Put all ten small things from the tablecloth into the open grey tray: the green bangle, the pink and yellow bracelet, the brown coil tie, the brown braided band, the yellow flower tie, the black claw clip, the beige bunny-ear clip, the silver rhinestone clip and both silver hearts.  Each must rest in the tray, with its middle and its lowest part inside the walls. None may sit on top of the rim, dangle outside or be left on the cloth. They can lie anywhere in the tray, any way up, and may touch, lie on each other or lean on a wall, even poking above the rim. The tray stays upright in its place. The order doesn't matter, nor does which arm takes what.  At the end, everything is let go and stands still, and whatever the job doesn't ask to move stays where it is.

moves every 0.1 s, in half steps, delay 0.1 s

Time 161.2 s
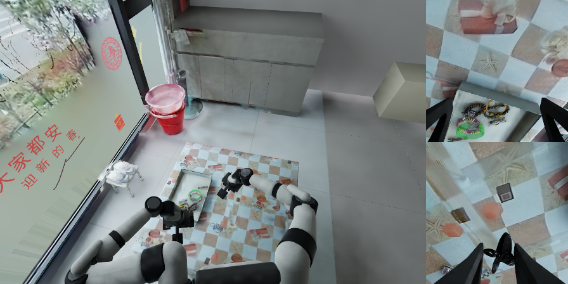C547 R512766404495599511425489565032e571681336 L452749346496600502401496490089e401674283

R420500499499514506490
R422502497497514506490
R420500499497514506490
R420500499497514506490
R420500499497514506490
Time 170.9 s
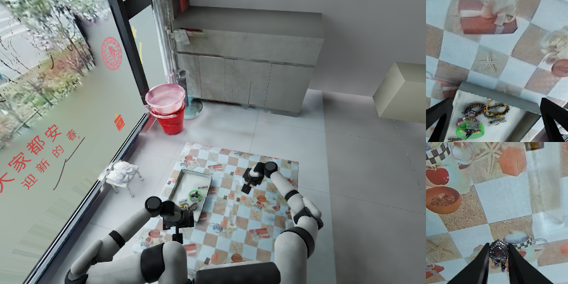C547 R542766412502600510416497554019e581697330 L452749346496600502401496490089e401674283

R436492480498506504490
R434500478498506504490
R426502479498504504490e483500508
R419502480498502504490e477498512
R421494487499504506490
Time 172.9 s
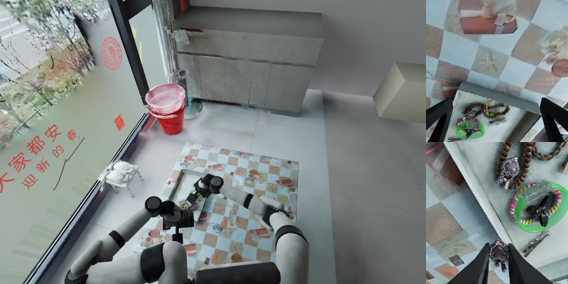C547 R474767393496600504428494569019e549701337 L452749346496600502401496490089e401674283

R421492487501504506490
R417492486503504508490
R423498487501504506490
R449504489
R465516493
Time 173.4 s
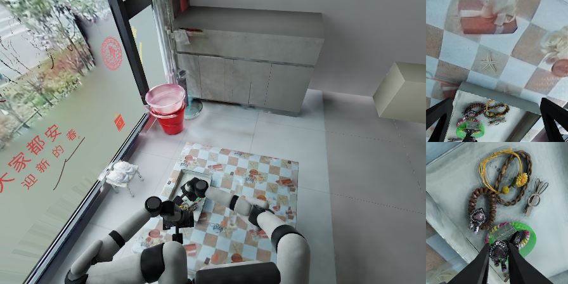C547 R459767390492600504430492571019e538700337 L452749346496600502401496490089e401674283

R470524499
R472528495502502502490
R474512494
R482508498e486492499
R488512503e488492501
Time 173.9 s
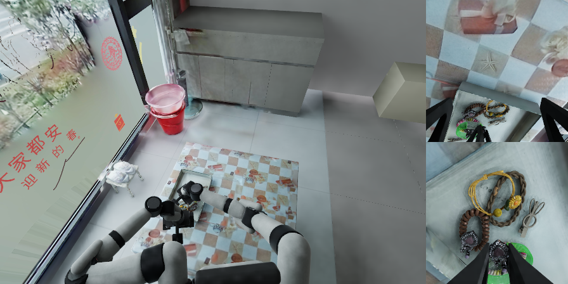C547 R455773389493600505431492572019e532701335 L452749346496600502401496490089e401674283

R494514501
R490508501
R486506499
R490504501
R492504503
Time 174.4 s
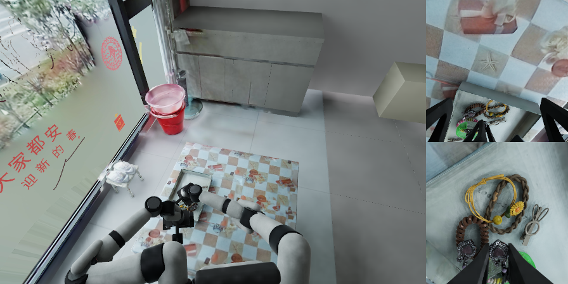C547 R455776389493600505431492572019e530701335 L452749346496600502401496490089e401674283

R492506503
R492508501
R492504501
R492500501502500502515
R492498501502500502515
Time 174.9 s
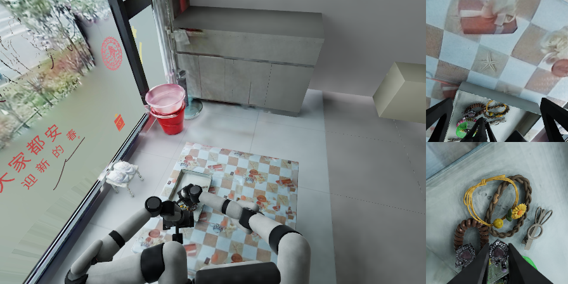C547 R455777389493600504431492572025e530701335 L452749346496600502401496490089e401674283

R492498501502498502512
R492498503
R494498503
R492496503
R492496503
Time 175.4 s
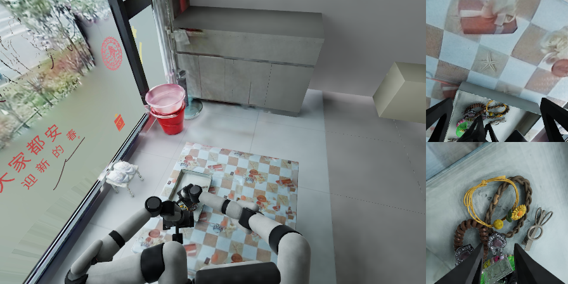C547 R455777389493600504431492572031e529701335 L452749346496600502401496490089e401674283

R492496503
R492498501
R492496503
R494498501
R496498502
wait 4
R498478500
R498458500
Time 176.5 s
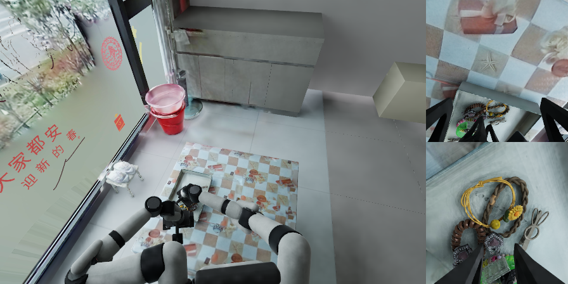C547 R454776390491599506431490571031e530700335 L452749346496600502401496490089e401674283

R502440500
R512434501496502496500
R528438497495502493540
R539440496495502491540
R553456493493502489540
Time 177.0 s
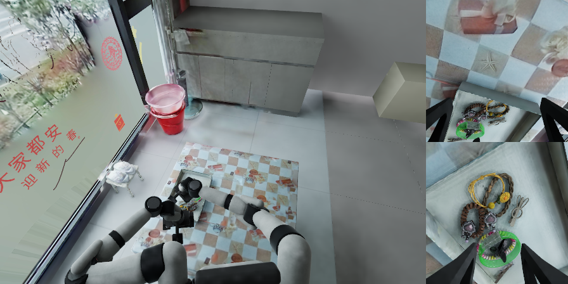C547 R455759389493600504430492571065e536696338 L452749346496600502401496490089e401674283

R563466490493502489525e551458515
R551482491495502491513e539458512
R534488503499502494500
R518492502
R513494495
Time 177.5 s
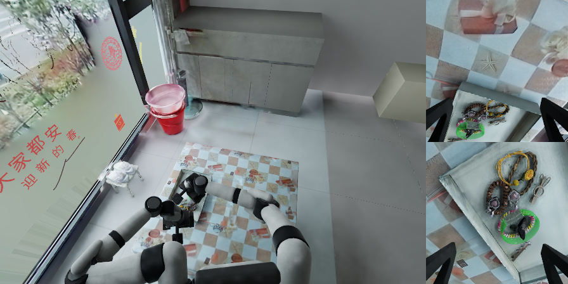C547 R464754388498600501430498571089e543689340 L452749346496600502401496490089e401674283

R512496497e506470505
R514496497496502496500e503464506
R516492503
R512494505
R510502499
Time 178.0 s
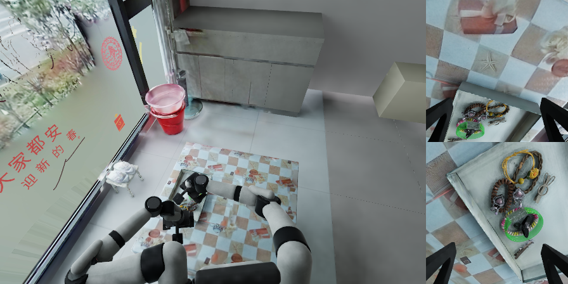C547 R466753387499600501430499571089e544686341 L452749346496600502401496490089e401674283

R506500497
R504500498
R504500498
R504500496
R502500496
R504500498
R504500498
R504500498
R504500496
R504500496
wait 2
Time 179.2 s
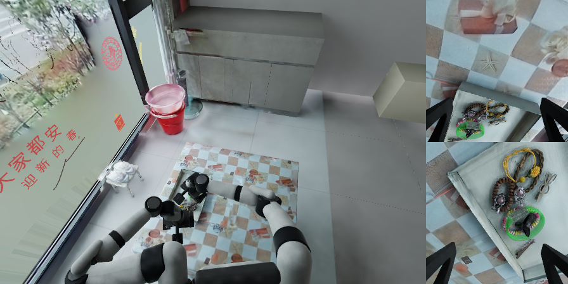C547 R467753387499600500430499572089e544686341 L452749346496600502401496490089e401674283

hold
hold
hold
hold
hold
hold
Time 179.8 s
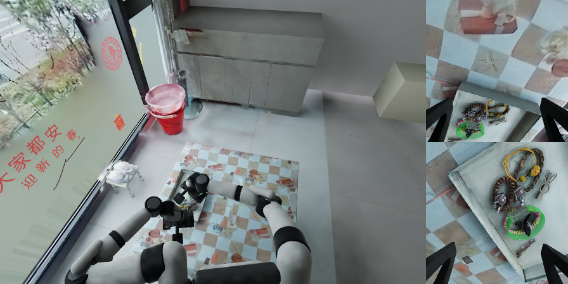C547 R467753387499600500430499572089e544686341 L452749346496600502401496490089e401674283

hold
hold
hold
hold
hold
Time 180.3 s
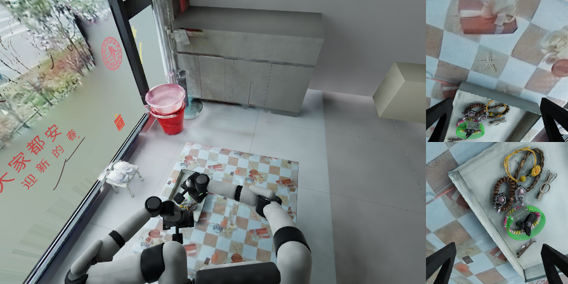C547 R467753387499600500430500572089e545686341 L452749346496600502401496490089e401674283

hold
hold
hold
hold
hold
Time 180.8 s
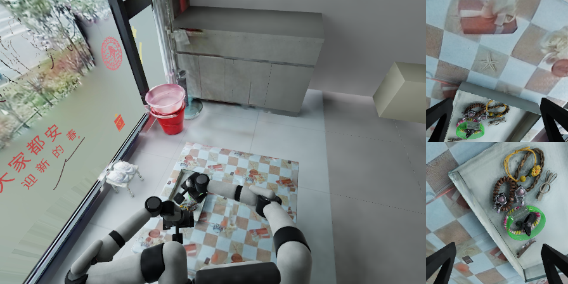C547 R467753387499600500430500572089e545686341 L452749346496600502401496490089e401674283

done
